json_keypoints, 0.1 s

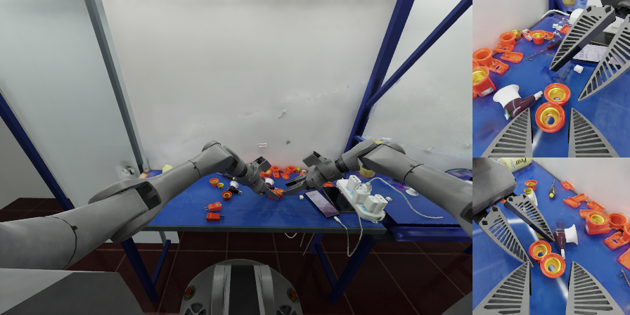R 378 -200 58, 32 62 -72, 89 -46 0, 61. L 382 -136 29, 32 -61 -72, -89 -47 0, 59. Base. Camera -240 26 569, 87 1 -50, 2 -100 1
{"right": {"points": [339.6, -274.1, 143.8, 342.3, -181.3, 57.6, 414.2, -219.0, 57.5]}, "left": {"points": [342.6, -62.7, 115.5, 346.5, -154.7, 28.9, 416.6, -117.8, 29.2]}, "base": [0.0, 0.0, 0.000]}

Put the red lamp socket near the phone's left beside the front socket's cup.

{"right": {"points": [339.7, -274.1, 143.7, 341.7, -181.0, 57.5, 414.6, -219.3, 57.2]}, "left": {"points": [342.6, -63.1, 115.7, 347.1, -154.7, 29.1, 416.0, -118.5, 29.3]}}
